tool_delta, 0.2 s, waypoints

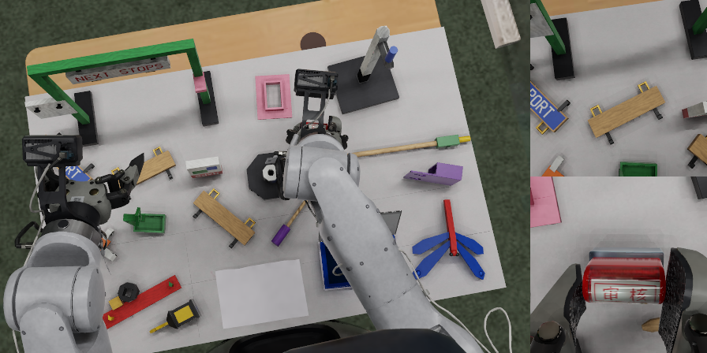R 90 1138 282, 4 86 50, 100 0 -9, 42. L -243 928 188, 0 58 82, 100 -3 2, 121. Camera 1186, 0 99 17, 100 0 0

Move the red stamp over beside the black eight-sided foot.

R496500505500500500481
